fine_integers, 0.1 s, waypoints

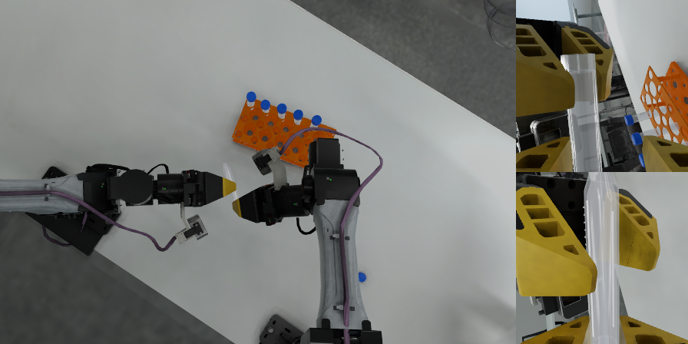R 200 -18 188, -54 73 -42, 40 -21 -89, 15. L 216 21 179, 57 -79 -21, -7 21 -97, 40. Camera 211 -50 971, 8 5 -100, 55 -84 0
20045,-1758,18760,-18406,-8183,2848,1486,21621,2138,17881,-5935,20777,-16357,4006

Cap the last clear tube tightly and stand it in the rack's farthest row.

20096,-1732,18746,-18388,-8234,2767,0,22091,1682,18992,-6069,20252,-16619,3960
